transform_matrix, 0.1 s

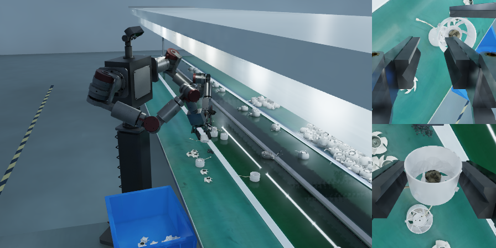R 436 -42 140, 20 39 -90, 98 0 22, 50. L 429 17 160, 17 -63 -76, -13 -78 61, 25. Camera 934 -1742 871, -32 88 -34, 94 34 0
right matrix: -0.085 0.976 0.198 0.436 0.919 0.000 0.394 -0.042 0.385 0.216 -0.897 0.140; gripper: 0.050
left matrix: 0.977 -0.130 0.167 0.429 0.004 -0.779 -0.627 0.017 0.212 0.614 -0.761 0.160; gripper: 0.025

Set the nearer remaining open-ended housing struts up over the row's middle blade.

right matrix: -0.085 0.976 0.198 0.437 0.918 0.000 0.396 -0.043 0.387 0.216 -0.897 0.141; gripper: 0.044
left matrix: 0.977 -0.128 0.168 0.429 0.006 -0.779 -0.627 0.006 0.211 0.614 -0.761 0.154; gripper: 0.026
